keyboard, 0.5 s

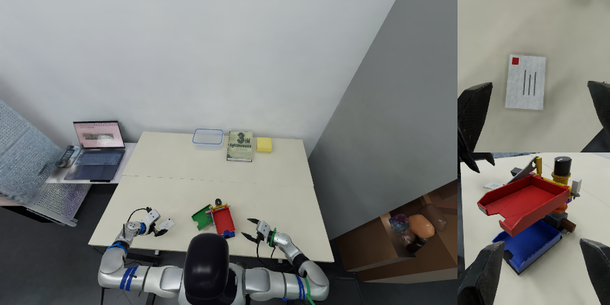R 62 894 267, -86 26 43, 45 0 89, 60. L -352 947 297, 45 80 39, 69 -3 -72, 79. Camera 1021, -2 79 62, 100 2 0

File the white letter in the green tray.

R> x1 L> a17 f13 s6 k2 e2 j2
